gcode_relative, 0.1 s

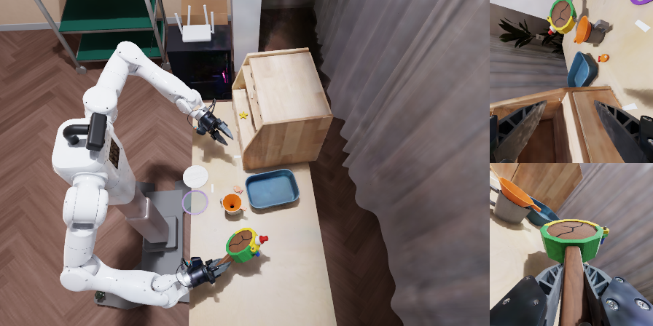R 429 -357 115, 90 40 -20, 41 -59 69, 24. L 475 181 191, 65 -65 -39, -34 21 -92, 77. Camera 472 -586 1431, 5 46 -89, 100 -9 1

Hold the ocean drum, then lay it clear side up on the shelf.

T1 G91 G1 X-0.2 Y11.9 Z7.3 A-4.2 B-4.3 C0.3 S0.0
T2 G91 G1 X-2.7 Y-5.3 Z8.5 A0.0 B0.4 C-1.6 S78.1
